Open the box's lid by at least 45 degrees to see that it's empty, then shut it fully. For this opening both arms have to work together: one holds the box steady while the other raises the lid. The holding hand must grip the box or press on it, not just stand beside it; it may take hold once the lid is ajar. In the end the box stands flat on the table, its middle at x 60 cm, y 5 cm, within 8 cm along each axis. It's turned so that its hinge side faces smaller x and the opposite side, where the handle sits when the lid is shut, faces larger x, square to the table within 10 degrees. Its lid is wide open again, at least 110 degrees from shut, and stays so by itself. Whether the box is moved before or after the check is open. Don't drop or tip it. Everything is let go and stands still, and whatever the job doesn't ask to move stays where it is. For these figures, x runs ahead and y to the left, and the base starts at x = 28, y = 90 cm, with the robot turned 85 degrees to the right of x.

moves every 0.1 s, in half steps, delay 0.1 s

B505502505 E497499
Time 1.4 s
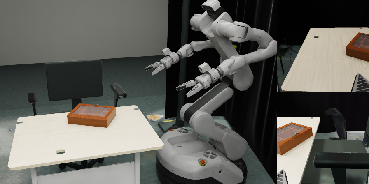C520 R518661796412540472469499595118e675604831 L561658670412535467465501594119e714601727 E500539

B509504508
B514507511
B517509513
B519510514
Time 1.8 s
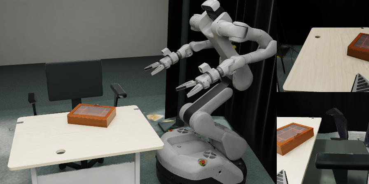C520 R517661793413540471468499595118e673604831 L561658669413535466464501593119e713601727 E500539

B520510514
B521510514
B521510514
B521511513
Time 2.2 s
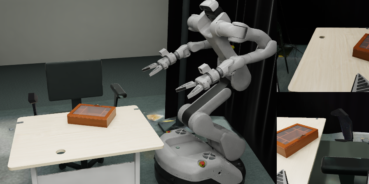C520 R513661787414540469466499594118e668604829 L560658664414535464461501592119e711601727 E500539

B521511514
B521511514
B521511514
B521511514
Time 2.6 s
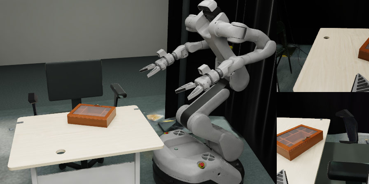C520 R509661780415540466463499593118e663604826 L560658658415535461459501591119e709601726 E500539

B521510514
B521510513
B521510513
B521510513
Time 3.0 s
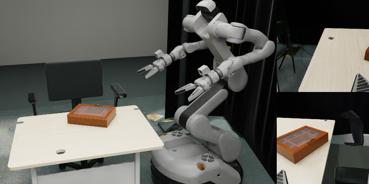C520 R504661774416540464461499592118e657604824 L559658653416535459456501590119e706601724 E500539

B521511514
B521511514
B521511514
B521511514
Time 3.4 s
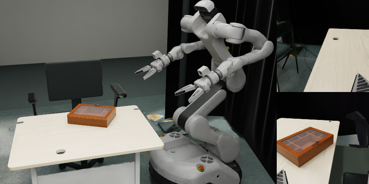C520 R501661767417540462458499591118e652604821 L558658648417535457454501589119e703601723 E500539

B520510514
B520510514
B520510513
B521510513
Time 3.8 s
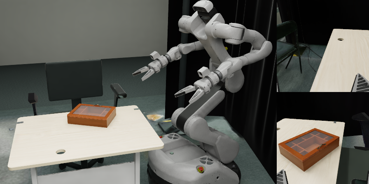C520 R497661760418540460456499590118e647604818 L558658642418535454452501587119e701601722 E500539

B521510513
B521511514
B521511514
B521511514
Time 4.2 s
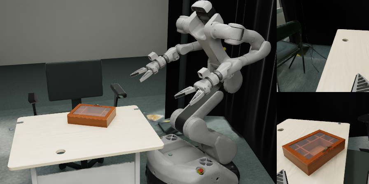C520 R494661753419540457453499588118e642604816 L558658637419535452449501586119e699601720 E500539

B521510514
B521510514
B521510514
B521510514
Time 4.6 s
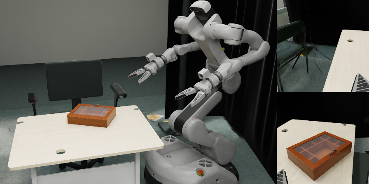C520 R491661746420540455451499587118e637604812 L558658632421535450447501585119e696601719 E500539

B521510513
B521510513
B521510513
B521510514
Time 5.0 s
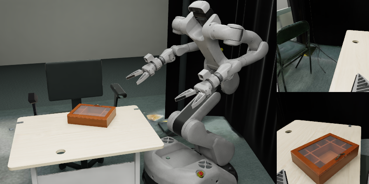C520 R488661739421540453448499586118e632604809 L558658627422535448445501583119e694601717 E500539

B521510514
B521510514
B521510514
B521510514
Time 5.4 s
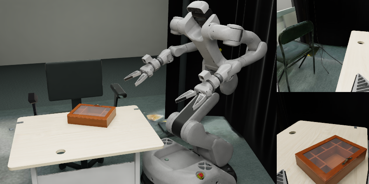C520 R485661731423540451446499584118e627604806 L558658621424535446442501582119e692601716 E500539

B521510514
B521510513
B521510513
B521510513
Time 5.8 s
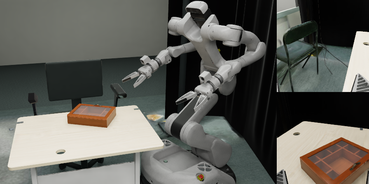C520 R482661724424540449444499583118e622604803 L559658616425535444440501580119e689601714 E500539

B521510514
B521510514
B521510514
B521510514
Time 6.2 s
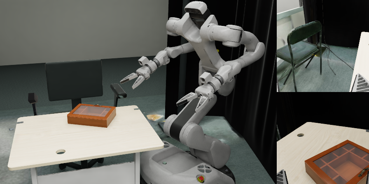C520 R480661717425540447441499581118e618604799 L559658611427535442438501578119e687601712 E500539

B521510514
B522510514
B522510513
B517508509
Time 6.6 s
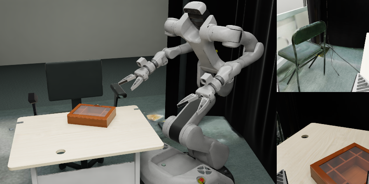C520 R477661709427540445439499579118e613604795 L560658605428535439436501577119e685601710 E500539

B512506506
B508504503
B505502501
hold
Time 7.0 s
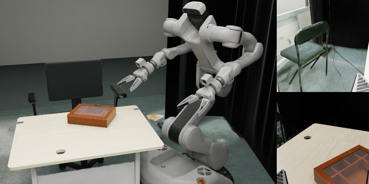C520 R476661705428540444438499579118e610604793 L560658602429535439435501576119e684601709 E500539

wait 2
R487504497504490501500
R473508495509480502500
R461510491513472503491
R456510487516466503491
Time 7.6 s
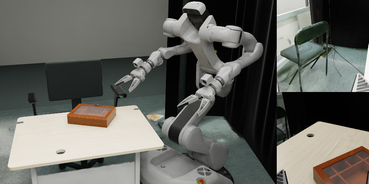C520 R473663705433542439431495572116e604611795 L560658602429535439435501576119e683601709 E500539

R455510486516464506490
R453510487516466506495
R454512490516466503491
R454510490516464503494
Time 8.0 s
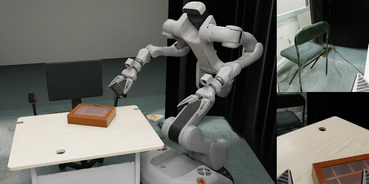C520 R464665704447548430416486553102e583625803 L560658602429535439435501576119e683601709 E500539

R452510491516464506492
R454510493516464506495
R455508494516464506491
R454508496518466507494
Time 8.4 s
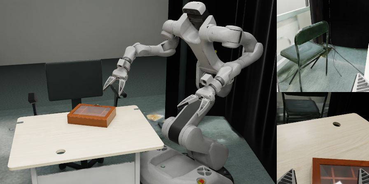C520 R457669704465556425406479528091e557628810 L560658602429535439435501576119e683601709 E500539

R454506498518466507491
R455506501518464507494
R455506504518464507491
R458508504518466507494
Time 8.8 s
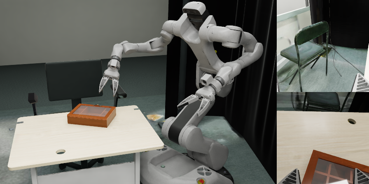C520 R450671704482564425403475502079e535624811 L560658602429535439435501576119e683601709 E500539

R458506507518466507492
R460506508516464506495
R460504511516464508491e405436483
R460500511516466508494e407430480
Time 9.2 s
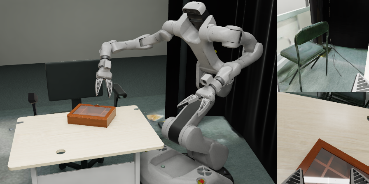C520 R444675706498572431407474475068e516617808 L560658602429535439435501576119e683601709 E500539

R466504513518464507491
R463498513516466508494
R456488512515466510491
R456486512515466510495
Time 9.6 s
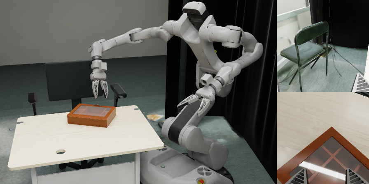C520 R441680710514580442417478450056e500606803 L560658602429535439435501576119e683601709 E500539

R441472511513464513492e433504431
R442470504511462515494e428484430
R446472499511460512491e423452430
R444470505513458513494e420426425
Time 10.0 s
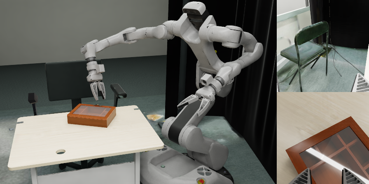C520 R439684715524586455429483431045e489603794 L560658602429535439435501576119e683601709 E500539

R439468517516452516491e417412415
R437468525520446517494e414400400
R435464531521444518492e418400392
R432460537523444519495e424402392
